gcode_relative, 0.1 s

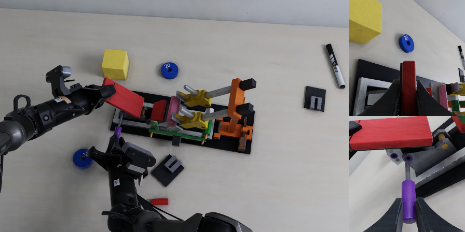R 311 161 56, 89 29 -35, -5 -70 -71, 14. L 414 193 124, 66 -58 -49, -5 -67 74, 14. Camera -1 -14 951, 40 4 -91, 10 -99 0

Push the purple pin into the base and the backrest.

T1 G91 G1 X0.0 Y0.0 Z0.0 A0.0 B0.0 C0.0 S0.0
T2 G91 G1 X-0.1 Y-1.8 Z-1.2 A0.0 B0.0 C0.0 S0.0
